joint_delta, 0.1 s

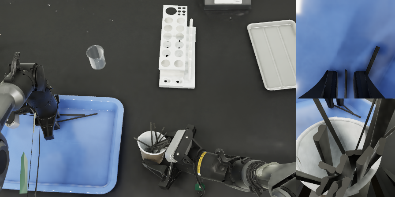R joints 31 119 -43 -44 -51 18, 311 22 44, 37 83 -41, 91 -41 -2, 54. L joints 0 122 -83 0 58 -104, 401 289 17, 1 0 -100, 97 24 1, 16. Camera 5 -3 862, 48 5 -87, 4 -100 -4

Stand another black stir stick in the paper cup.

R500500500500500500499 L500510500500494505495
